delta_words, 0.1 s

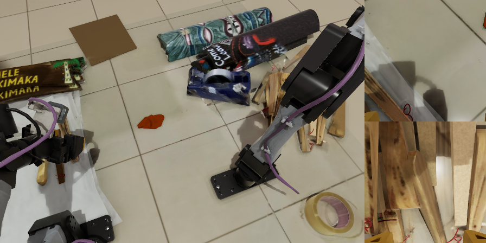R 406 564 439, -1 100 6, 95 3 -32, 40. L -302 539 270, 18 74 64, 96 0 -27, 65. Camera 697, -1 86 50, 100 1 0

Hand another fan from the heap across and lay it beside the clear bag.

R right 16 up 13 near 20 tipaway 12 ccw 1 tipright 6 open 2 L right 0 open 1
